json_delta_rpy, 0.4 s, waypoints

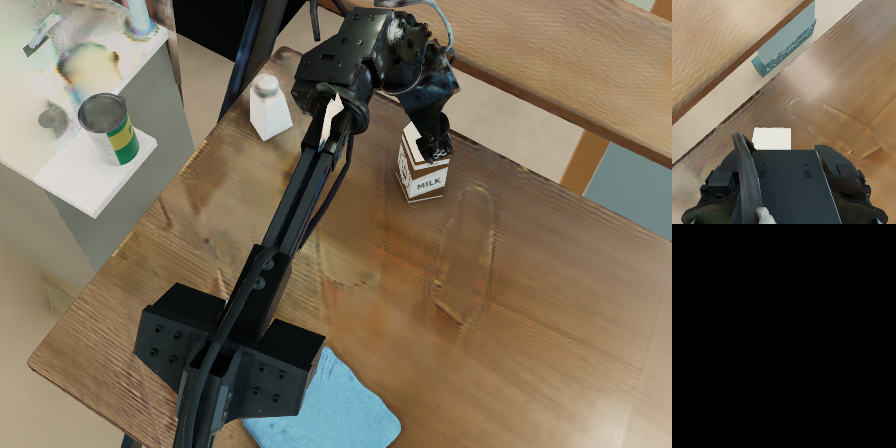R 488 49 133, 29 -25 -92, -66 -75 0, 49. Camera 81 -108 765, 39 24 -89, 53 -85 0

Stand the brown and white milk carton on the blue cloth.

{"arm": {"position": {"x": 18.7, "y": 5.6, "z": 3.8}, "rotation": {"roll": -1.2, "pitch": -2.6, "yaw": -1.0}}}
